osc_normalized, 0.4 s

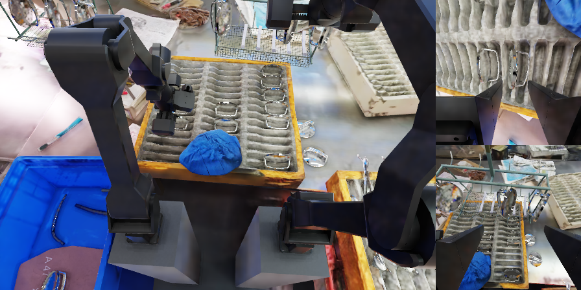R 355 -157 478, 75 -1 -66, 0 -100 1, 86. L 372 172 155, 32 -2 -95, -95 3 -32, 36. Camera -118 -1 737, 54 3 -84, 6 -100 1

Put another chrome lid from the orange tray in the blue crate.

[0.000, 0.000, 0.000, 0.000, 0.000, 0.000, -1.00, 0.017, 0.004, -0.061, 0.003, 0.001, -0.024, 0.16]
